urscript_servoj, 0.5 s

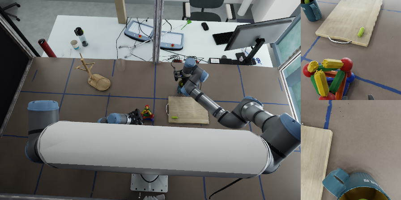R joints 53 -41 60 -78 124 -53, 700 -251 88, 0 -1 -100, 99 17 0, 33. L joints -18 -107 -111 -132 -90 -12, 337 82 143, 29 -52 -80, -92 -38 -9, 36. Camera -144 5 1489, 44 1 -90, 4 -100 1
servoj([0.9296, -0.7170, 1.0431, -1.3552, 2.1561, -0.9183]) # right
rq_move(158) # right
servoj([-0.3163, -1.8678, -1.9314, -2.3098, -1.5696, -0.2023]) # left
rq_move(151) # left

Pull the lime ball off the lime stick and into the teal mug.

rq_move(254) # right
servoj([-0.3204, -1.8263, -1.5467, -2.9541, -1.4748, -0.3537]) # left
rq_move(153) # left
